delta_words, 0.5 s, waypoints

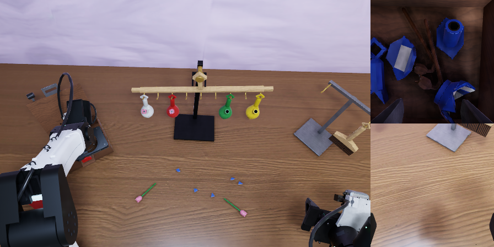R 360 665 131, 16 63 76, 98 0 -21, 96. L -285 804 347, -18 94 29, 87 1 50, 53. Camera 849, 2 88 47, 100 -2 0

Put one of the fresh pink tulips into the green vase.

R tipaway 0 L right 36 up 65 near 25 tipnear 3 cw 12 tipleft 1 close 35
